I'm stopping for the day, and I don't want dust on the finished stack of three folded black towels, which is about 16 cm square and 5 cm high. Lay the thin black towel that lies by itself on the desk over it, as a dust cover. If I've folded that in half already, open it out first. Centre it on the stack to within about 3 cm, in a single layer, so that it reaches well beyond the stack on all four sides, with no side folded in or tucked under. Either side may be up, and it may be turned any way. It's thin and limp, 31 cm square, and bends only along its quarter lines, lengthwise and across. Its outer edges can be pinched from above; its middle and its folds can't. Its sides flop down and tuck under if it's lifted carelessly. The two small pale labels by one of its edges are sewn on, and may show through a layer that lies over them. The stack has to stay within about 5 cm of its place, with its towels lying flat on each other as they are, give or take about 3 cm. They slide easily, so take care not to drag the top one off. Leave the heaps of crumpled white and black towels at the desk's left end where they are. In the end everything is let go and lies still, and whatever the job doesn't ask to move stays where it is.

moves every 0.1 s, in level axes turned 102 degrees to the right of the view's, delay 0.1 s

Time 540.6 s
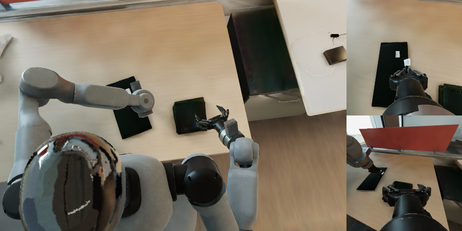C545 R494645459437561452441503581102e632602503 L487680379466592480447499585008e532565316

L509469488
L512467483
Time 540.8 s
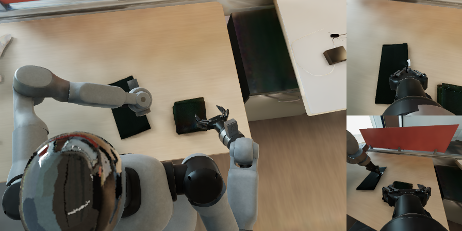C545 R494645459437561452441503581102e632602503 L488674376466592480447499585008e533561312

L515467481
L514473484
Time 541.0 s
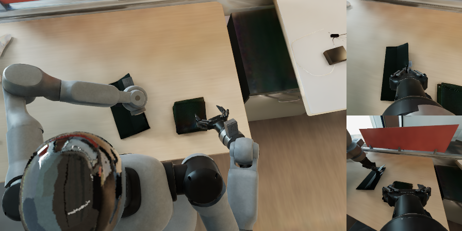C545 R494645459437561452441503581102e632602503 L491667372466592480447499585008e535557307

L511480489
L507490495
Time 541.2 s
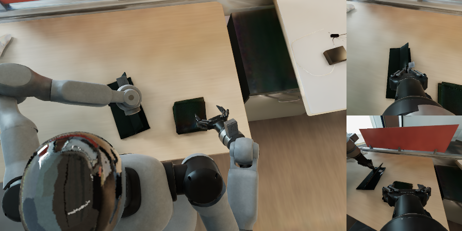C545 R494645459437561452441503581102e632602503 L493663369466592480447499585008e537554304

L503496499
hold
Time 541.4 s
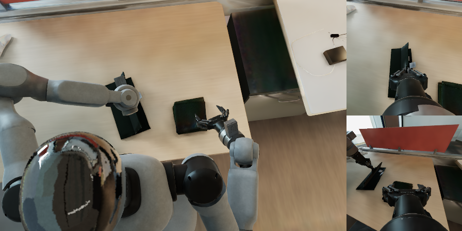C545 R494645459437561452441503581102e632602503 L493662369466592480447499585008e538553303

hold
hold
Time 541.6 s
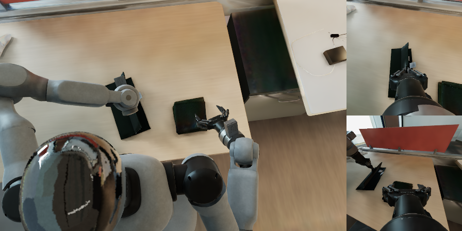C545 R494645459437561452441503581102e632602503 L493662369466592480447499585008e538553303

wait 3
R500502495502500497460 L505495492
R500503491505500494460 L510491483
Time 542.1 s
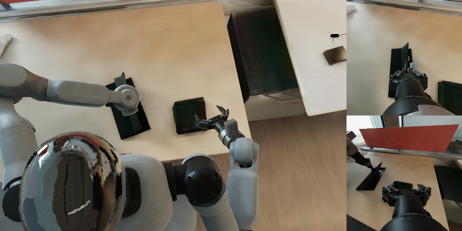C545 R494647459438563453442504581094e631602503 L494661368466592481447499585008e539552302

R498502479508499490460e444444589 L519484469
R497504471510499486461e395401627 L526480460
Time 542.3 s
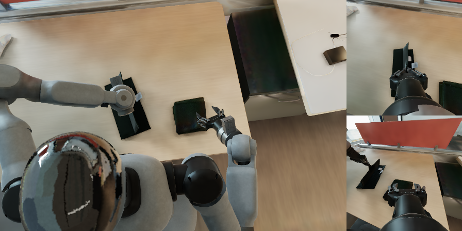C545 R492645457439566455444504582063e624597514 L497658362467592480447499585008e544549296

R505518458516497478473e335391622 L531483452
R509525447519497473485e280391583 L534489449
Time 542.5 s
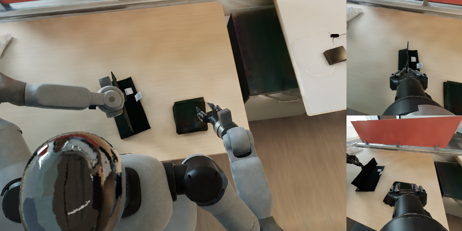C545 R490645452444571458444505583040e608585531 L502654352466592480447499585008e553546288

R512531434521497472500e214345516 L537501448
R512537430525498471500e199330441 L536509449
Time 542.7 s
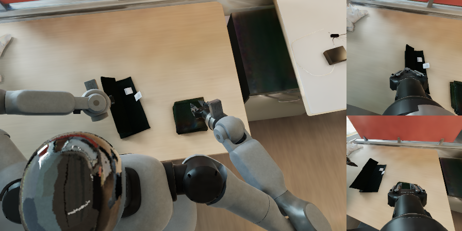C545 R489645438452576455442511580037e579571541 L508653341466592480447499585000e564544279

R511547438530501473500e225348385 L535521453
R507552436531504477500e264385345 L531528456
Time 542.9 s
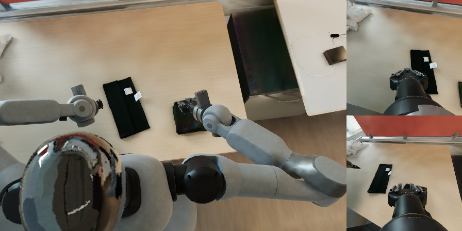C545 R489648430462583459441513580037e547553538 L515656331465592480448499585000e576545273

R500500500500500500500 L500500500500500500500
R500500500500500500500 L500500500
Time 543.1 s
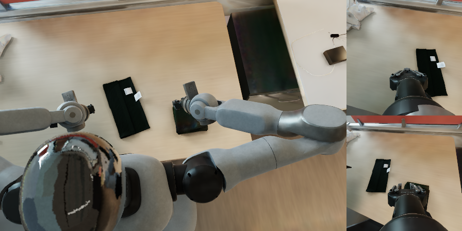C545 R487649427464586464439508579037e533545534 L519660328468593480446500584000e580545271

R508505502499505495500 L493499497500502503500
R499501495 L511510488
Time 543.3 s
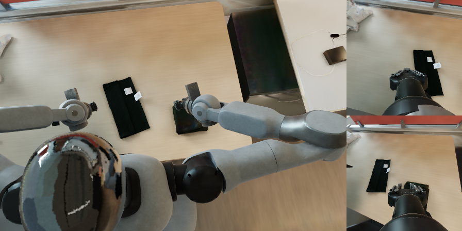C545 R489650427467587464443512581037e533545534 L517659327466592480448499585000e580545271

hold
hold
